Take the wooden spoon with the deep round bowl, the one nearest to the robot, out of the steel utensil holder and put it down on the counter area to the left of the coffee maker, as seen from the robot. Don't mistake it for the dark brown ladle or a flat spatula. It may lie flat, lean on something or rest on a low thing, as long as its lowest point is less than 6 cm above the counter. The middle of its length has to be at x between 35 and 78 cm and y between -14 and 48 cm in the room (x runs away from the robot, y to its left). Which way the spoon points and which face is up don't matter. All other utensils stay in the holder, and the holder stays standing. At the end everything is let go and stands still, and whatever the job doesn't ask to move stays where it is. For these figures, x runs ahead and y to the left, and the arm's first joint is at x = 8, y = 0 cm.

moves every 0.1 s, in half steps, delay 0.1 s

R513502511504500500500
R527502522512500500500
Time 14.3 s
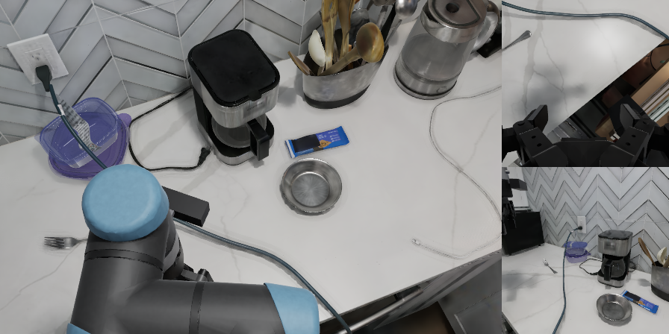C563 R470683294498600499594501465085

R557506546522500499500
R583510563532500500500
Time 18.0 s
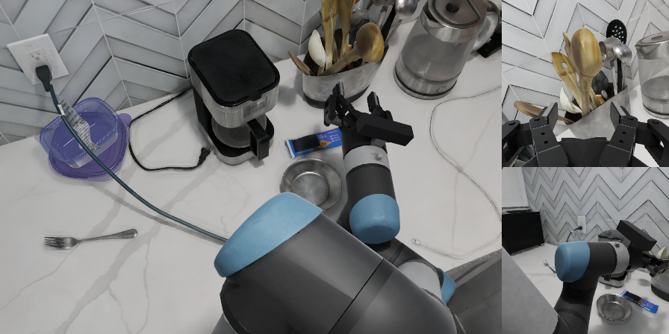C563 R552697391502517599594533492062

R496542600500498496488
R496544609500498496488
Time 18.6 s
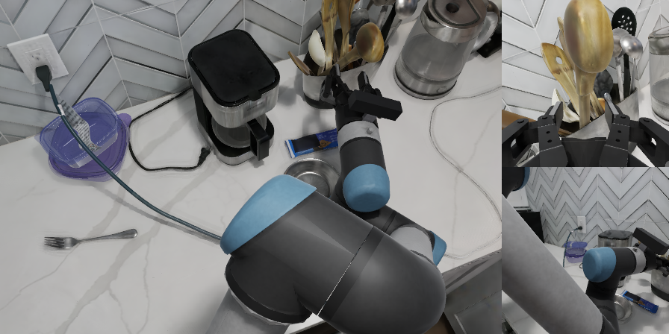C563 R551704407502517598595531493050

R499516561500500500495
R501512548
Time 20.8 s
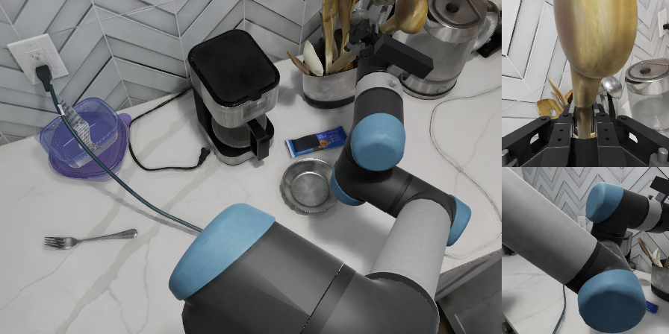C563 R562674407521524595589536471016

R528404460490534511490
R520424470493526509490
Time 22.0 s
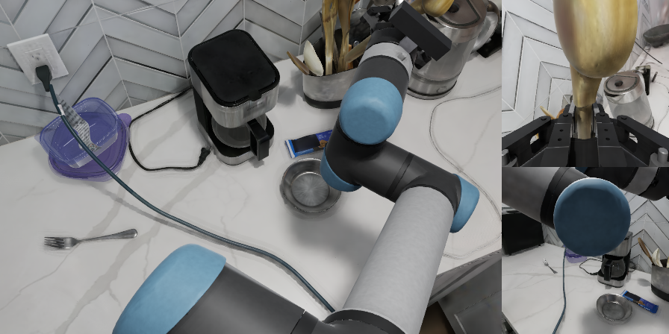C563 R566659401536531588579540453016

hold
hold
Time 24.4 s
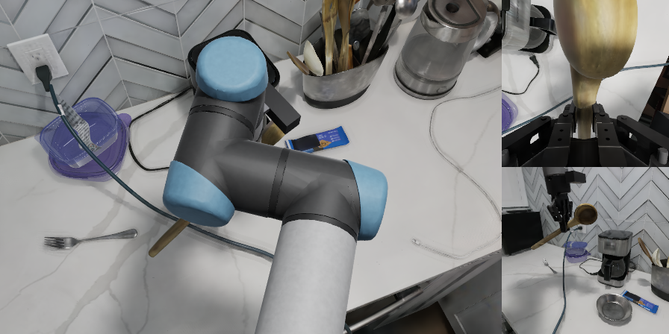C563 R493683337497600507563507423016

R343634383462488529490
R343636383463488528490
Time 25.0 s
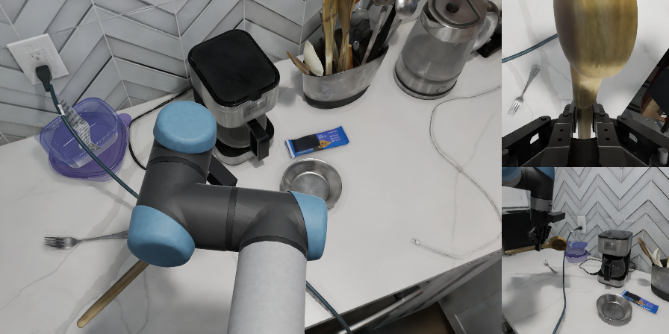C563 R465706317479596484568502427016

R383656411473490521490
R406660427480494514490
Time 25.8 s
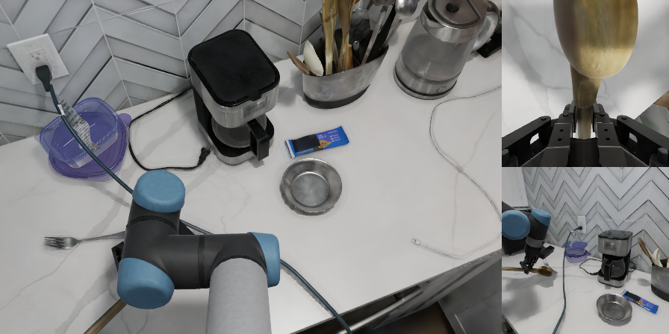C563 R445740303471591471572501430016

R496570489
R497550490
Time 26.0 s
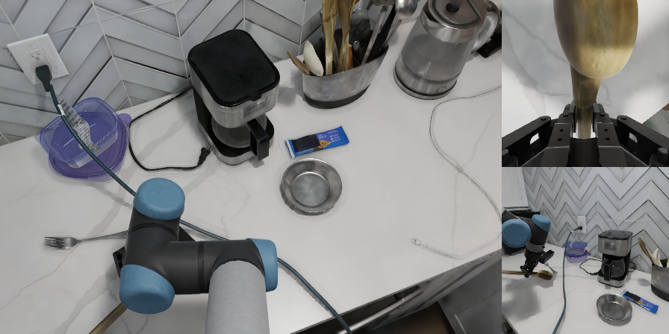C563 R445745303471591471572501430016

R498534492
R498522492
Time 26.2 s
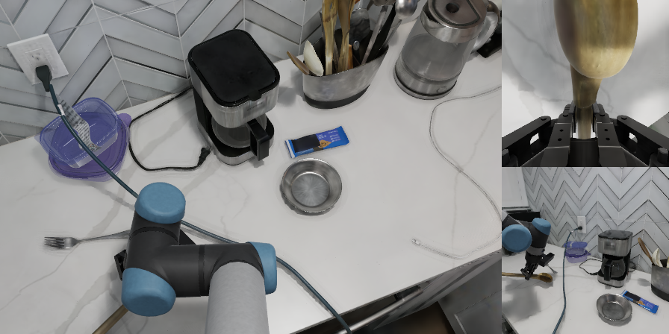C563 R445748303471591471572501430016

R498514492
R500510493
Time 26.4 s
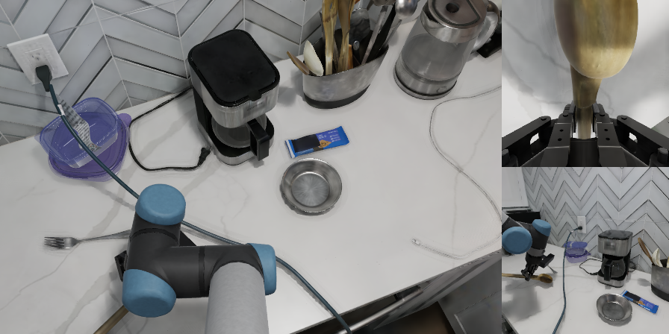C563 R445749303471591471572501430016

R500508493
R500506493
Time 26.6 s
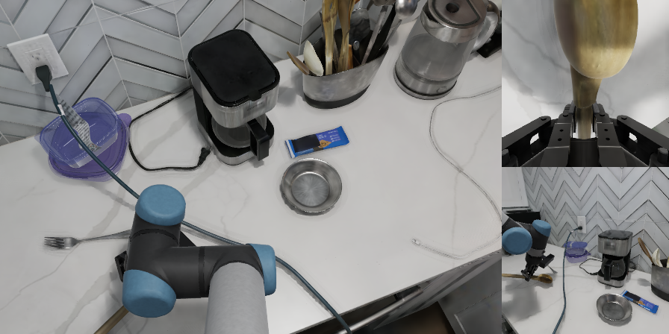C563 R445750302471591470572501430016

R500506496
R501502497
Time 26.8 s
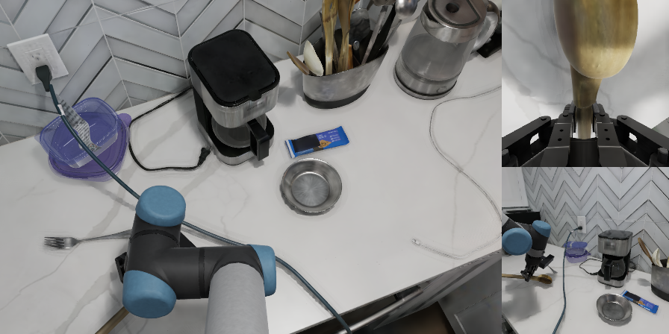C563 R445750302471591470572500430016

R500502500
hold
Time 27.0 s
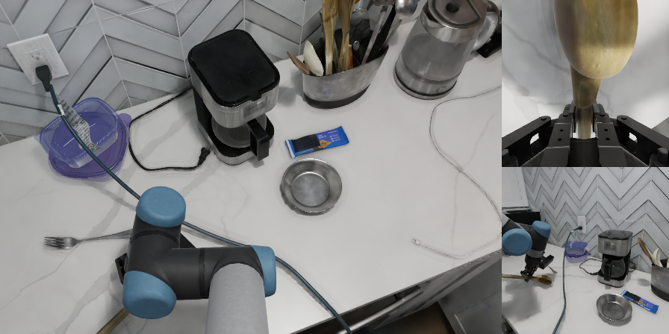C563 R445750302471591470572500430016

hold
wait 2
R500498500500500500540
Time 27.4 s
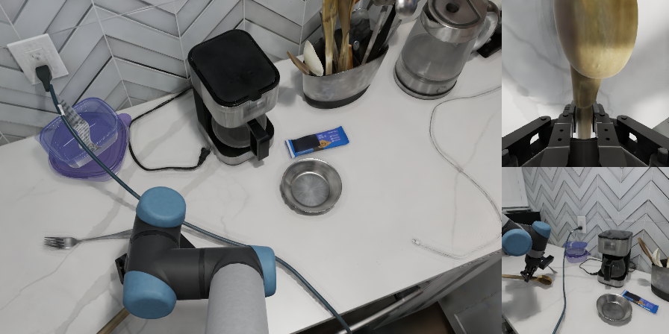C563 R445751302471591470572500430016

R500496500500500500540
R500492500500500500540
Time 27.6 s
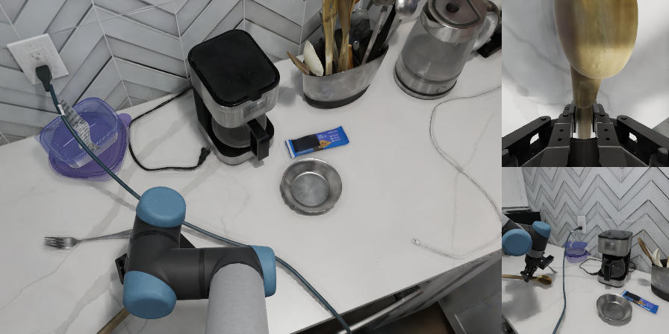C563 R445751302471591470572500430016

R501488502500500500540
R499468503500500500540
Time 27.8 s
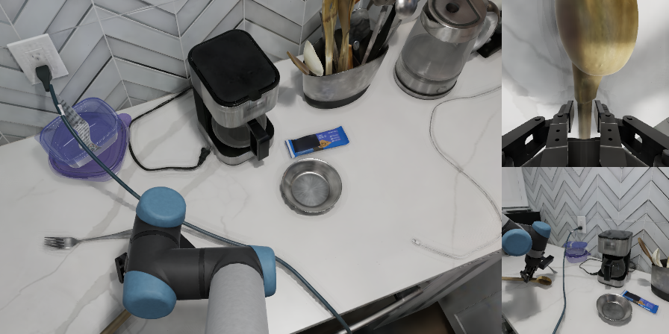C563 R445750301471591469572500430032

R499450503500500500526
R499418503500500500513
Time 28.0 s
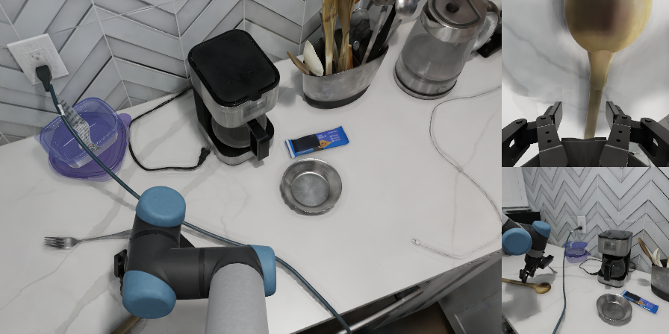C563 R445749301471590469572500430054

R499392503502500499509
R499378503
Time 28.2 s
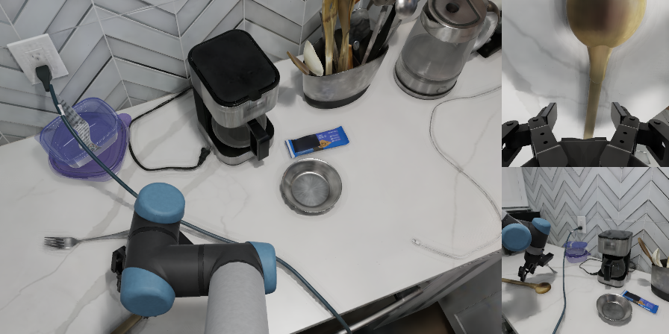C563 R445745301471590469572499430065

R499370503
R501384502
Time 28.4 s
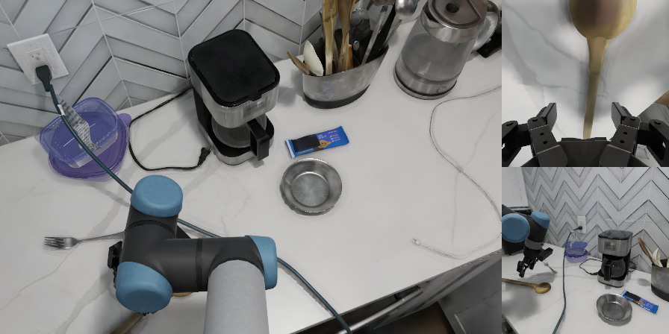C563 R444739301471590469572499430065

R501398502
R501424502
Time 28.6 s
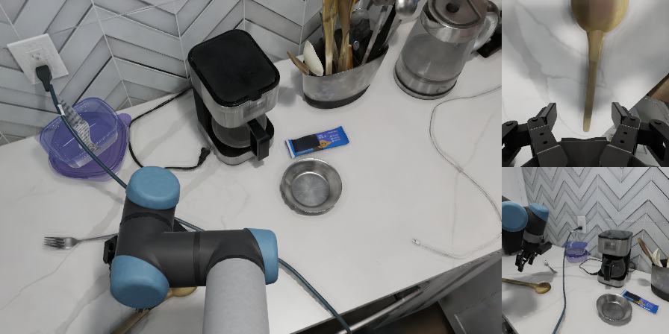C563 R444733301471590469572499430065

R501444502
R501464502
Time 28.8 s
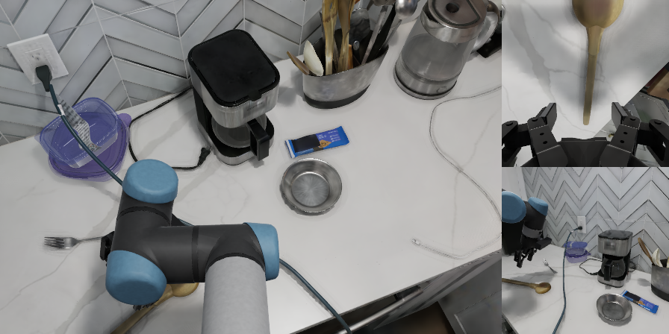C563 R444727301471591469572499430065

R501478502
R499486503
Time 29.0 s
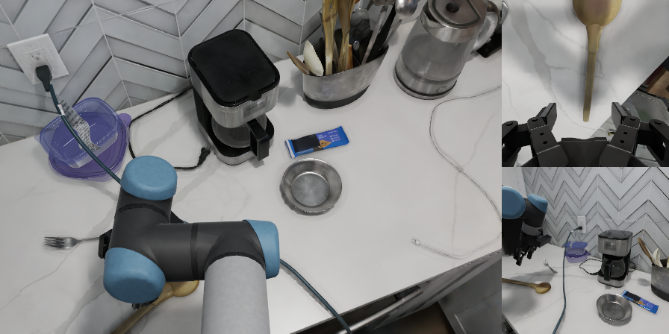C563 R444725301471591469572499430065

R499490503
R499494503
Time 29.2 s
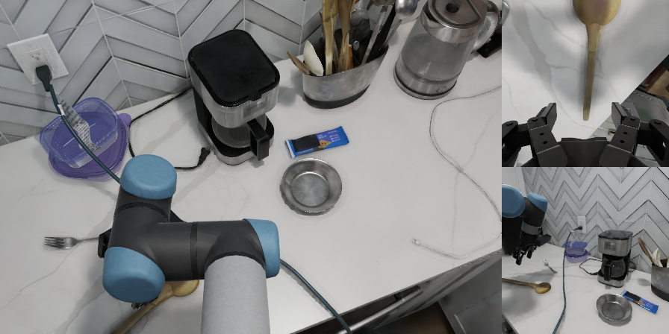C563 R444724301471591469572500430065

R501496502
hold
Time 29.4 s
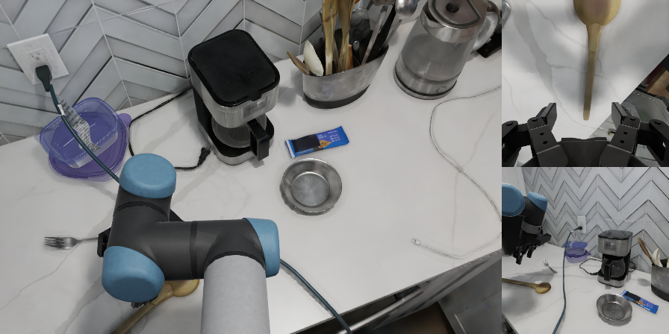C563 R444723302471591470572500430065

hold
hold
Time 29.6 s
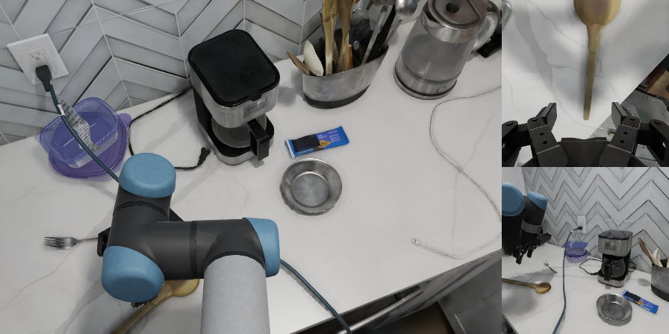C563 R445723302471591470572500430065

hold
hold
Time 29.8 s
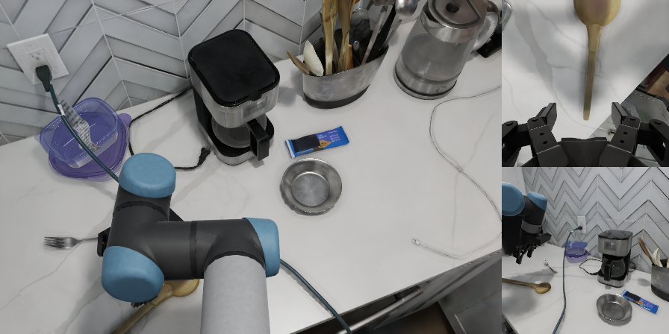C563 R445723302471591470572500430065

hold
hold
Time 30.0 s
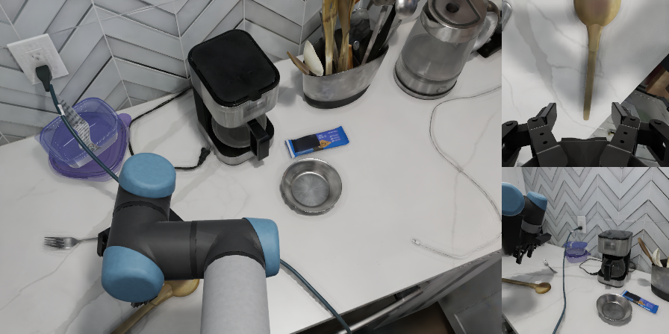C563 R445723302471591470572500430065

hold
hold
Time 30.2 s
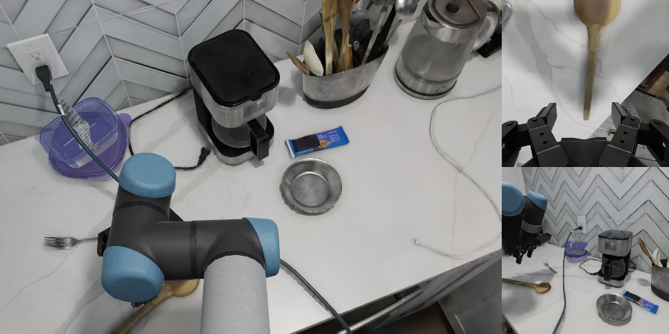C563 R445723302471591470572500430065

hold
hold
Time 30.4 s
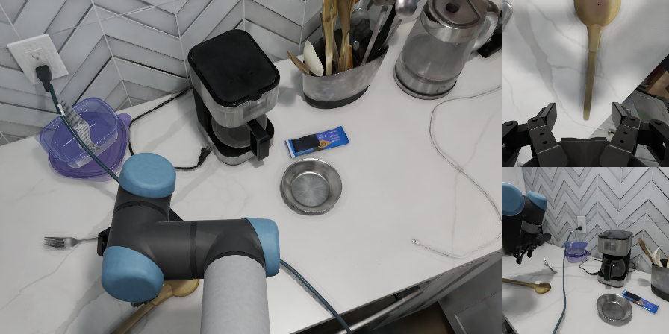C563 R445723302471591470572500430065

hold
hold
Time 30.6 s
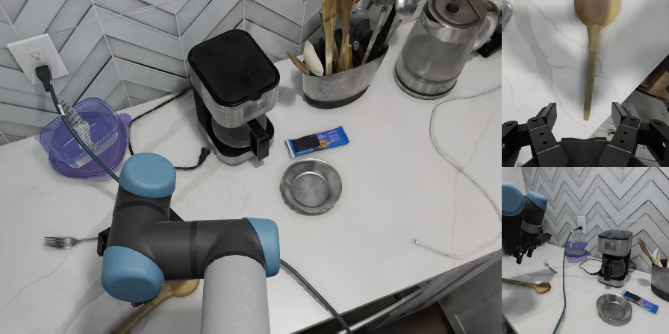C563 R445723302471591470572500430065

done
